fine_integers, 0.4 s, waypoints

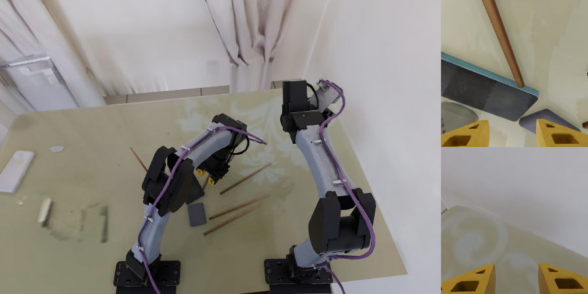R 415 -319 266, 52 -72 -45, -81 -59 1, 24. L 292 47 67, -17 35 -92, -61 -77 -17, 28. Camera -93 -16 915, 51 2 -86, -1 -100 -2
41506,-31856,26560,20827,-10444,12733,2417,29212,4657,6739,-26895,8893,4030,2761

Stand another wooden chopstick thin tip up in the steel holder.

43639,-39997,25337,18951,-11831,11590,2498,20998,-5620,7439,-26043,14166,3673,2824
